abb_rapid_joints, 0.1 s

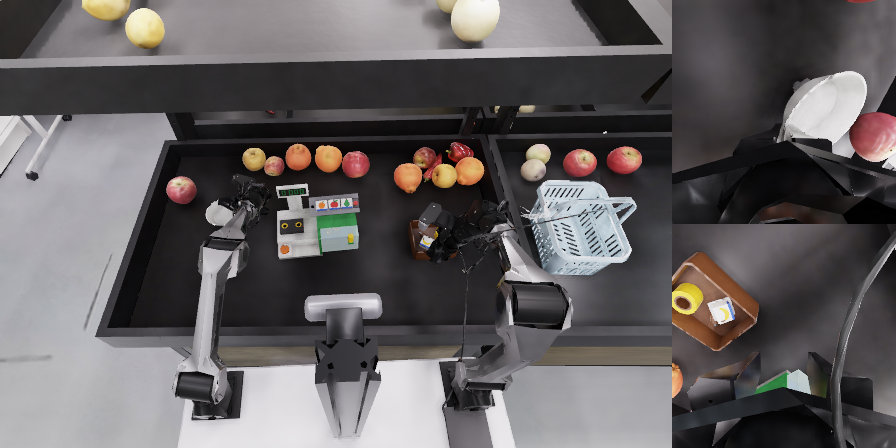R joints -5 92 -59 21 54 -67, 321 -260 206, 20 26 -94, -78 62 1, 43. L joints -10 156 -124 41 55 -28, 574 321 46, 33 48 -81, -4 87 49, 4. Camera -160 -4 1084, 54 0 -84, -3 -100 -2
T_ROB_R: MoveAbsJ [-4.7,92.4,-59.3,20.7,54.3,-67.1], vmax, fine, tool0;
T_ROB_R: g_MoveTo 43.1;
T_ROB_L: MoveAbsJ [-9.6,156.2,-124.0,40.7,54.8,-27.6], vmax, fine, tool0;
T_ROB_L: g_MoveTo 4.0;

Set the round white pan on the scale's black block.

T_ROB_R: g_MoveTo 43.9;
T_ROB_L: MoveAbsJ [-9.0,150.4,-113.9,42.6,47.9,-25.2], vmax, fine, tool0;
T_ROB_L: g_MoveTo 0.0;
